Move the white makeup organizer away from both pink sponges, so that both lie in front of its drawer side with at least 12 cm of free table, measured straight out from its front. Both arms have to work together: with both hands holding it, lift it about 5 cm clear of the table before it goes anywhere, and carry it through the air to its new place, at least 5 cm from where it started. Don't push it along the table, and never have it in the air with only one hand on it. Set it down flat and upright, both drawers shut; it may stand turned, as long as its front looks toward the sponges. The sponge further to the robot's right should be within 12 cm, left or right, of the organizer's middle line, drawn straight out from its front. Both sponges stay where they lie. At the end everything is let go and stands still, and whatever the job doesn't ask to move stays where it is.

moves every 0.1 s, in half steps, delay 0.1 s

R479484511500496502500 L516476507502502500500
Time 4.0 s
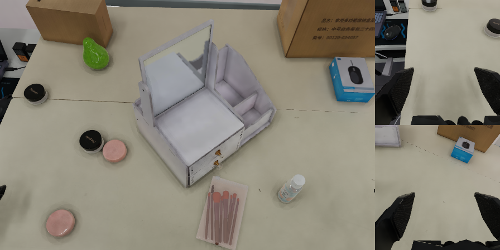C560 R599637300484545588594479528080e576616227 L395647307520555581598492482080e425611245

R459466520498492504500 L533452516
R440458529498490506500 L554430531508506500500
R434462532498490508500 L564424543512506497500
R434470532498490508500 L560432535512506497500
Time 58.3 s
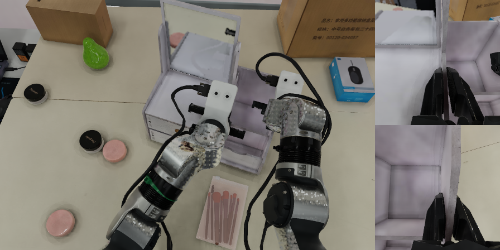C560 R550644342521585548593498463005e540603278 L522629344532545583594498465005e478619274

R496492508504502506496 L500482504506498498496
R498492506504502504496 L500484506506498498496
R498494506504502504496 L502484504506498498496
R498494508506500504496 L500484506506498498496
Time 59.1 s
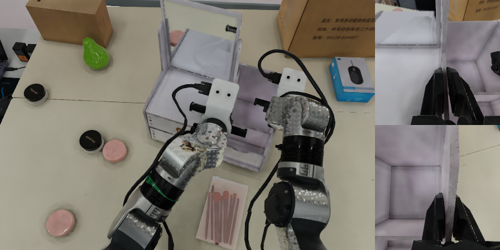C560 R550642343520584550593500463005e540603278 L522628345531543585594499466005e478619274

R498504500
R498504498
R498504498
R500504498
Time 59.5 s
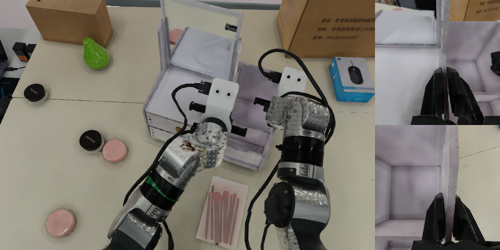C560 R550642343519584551593501463005e540603278 L522627345531543585594499466005e478619274

R500504498
R500492498 L500488500
R500482498 L502478500
R500470498 L502466500
R500460498 L502458500
R500460498 L500456500
R500462496 L500458500
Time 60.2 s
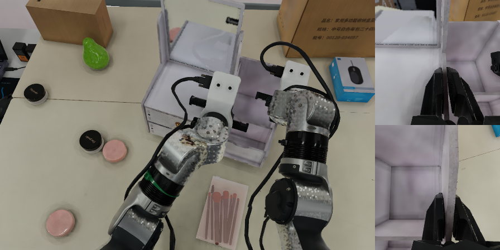C560 R550637344519584551593502463005e540600278 L522622345531543585594499466005e479616275

R500468496 L500464500
R498476496 L500472498
R498488496 L500484498
R496496496 L500492498
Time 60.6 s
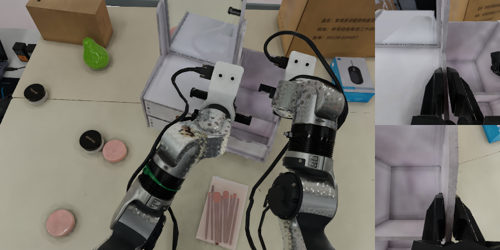C560 R550631344519584551593502463005e540597279 L522616345531543585594499466005e480614276

L502494500
L502494500
L502496500
L502496500
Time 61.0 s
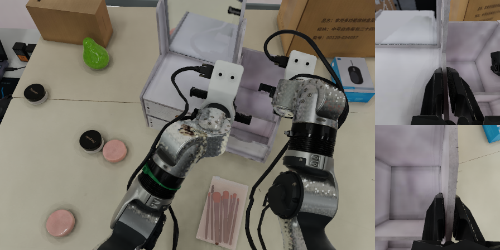C560 R550631343519584551593501463005e540596279 L522616345531543585594499466005e480613277

L502496500
L502496500
L502496500
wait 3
R500498496498504500495 L502496502500506500496
R502492492498510500495 L504494502500510500496
R503494488498518500495 L506496506500518500496
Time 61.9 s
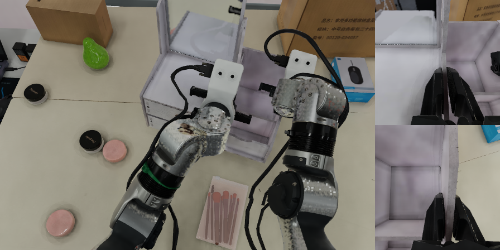C560 R550630343520584551592501461005e539596279 L522615345532543584594499465005e480613277

R505498482500524502495 L510500505500524500496
R505500482500528502495 L512502507500528500496
R507502480500528502495 L514506507498530500496
R505504480500530500495 L512506507498530498496
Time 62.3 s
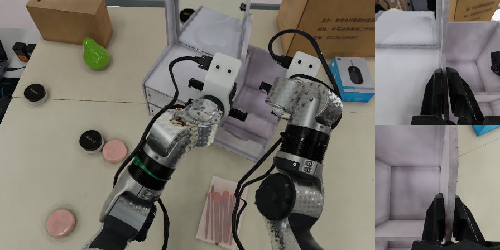C560 R551629340528584546585501447005e534599279 L524615346545543578587499450005e476609279

R505502482502530500495 L512506507498530498496
R501500484502530500495 L511504509498530498496
R501500484502530500495 L511502509500530498496
R499498486502528500495 L509502510500528496496
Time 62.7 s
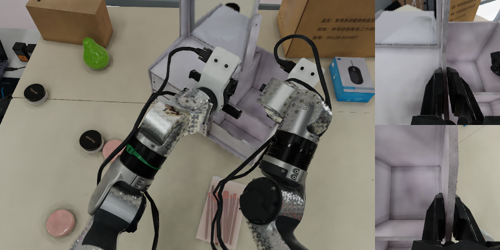C560 R551630336535585540574501433005e529601278 L526615348558544568576499436005e473605281

R499494490502526498495 L509500510500524496496
R500502494502520498495 L506508508500518496496
R500514498502514498495 L502518508500512496496
R498536502504506500495 L498540504500506496496
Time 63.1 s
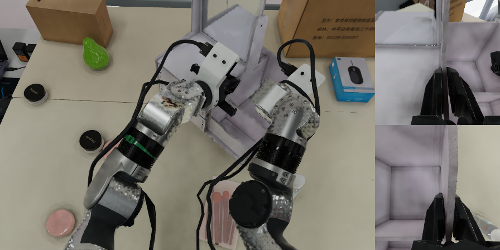C560 R551631334540585534565500424006e526603277 L527617349566544561568498427005e473603282

R500548504 L498552504
R500536504 L498540502
R502526506 L498532504
R500524508 L494528504
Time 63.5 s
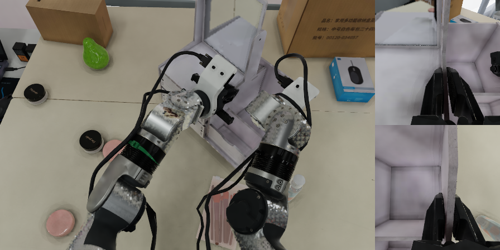C560 R551639334540585534564501423006e526607276 L528624349567544560567498426005e473606281

R500526506 L496530502
R498524506500500496495 L494530502
R500518506 L494524502
R500514504 L496522502
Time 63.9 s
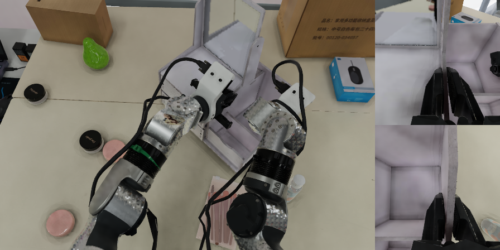C560 R551644334539585534564501423006e526609275 L527629349567543560567498426005e473607281

R504508502 L500514500
R504506504 L498514500
R502510502500500494495 L498518500
R502514502500500494495 L496524500
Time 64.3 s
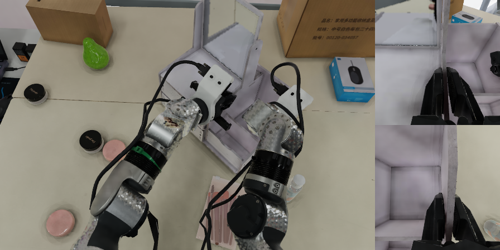C560 R551645334540585535564502423006e526609275 L527630349567543560567499426005e474608280

R504510500498500494495 L496522500
R504508498498498494495 L498518496
R502508496496498494495 L496518496494500500496
R502506496496498494495 L498516494494500500496
